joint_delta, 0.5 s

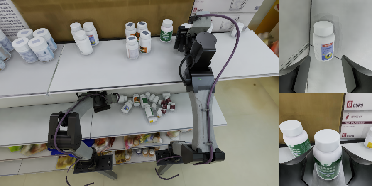R joints -4 71 101 -21 1 -1, 364 -255 556, 99 -7 15, -7 -100 1, 49. L joints -7 90 54 -27 4 73, 354 211 75, 44 -12 -89, -89 -19 -41, 62. Camera -162 -29 911, 57 -4 -82, -8 -100 -1

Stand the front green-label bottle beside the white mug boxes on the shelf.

R502495491508493506464 L502576488607498503505
